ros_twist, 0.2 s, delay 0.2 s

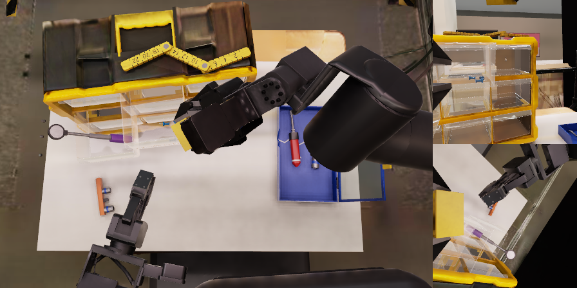R 299 87 375, -12 62 -77, 84 48 26, 46. L 229 183 252, 95 -28 -14, -13 4 -99, 21. Camera 164 49 975, 18 0 -98, -1 -100 0

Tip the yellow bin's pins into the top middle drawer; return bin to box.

right_twist: {linear: {x: -0.035, y: -0.160, z: -0.185}, angular: {x: -0.57, y: -0.65, z: 0.42}}
right_gripper: {position: 0.035}
left_twist: {linear: {x: 0.000, y: 0.000, z: 0.000}, angular: {x: 0.00, y: 0.00, z: 0.00}}
left_gripper: {position: 0.022}
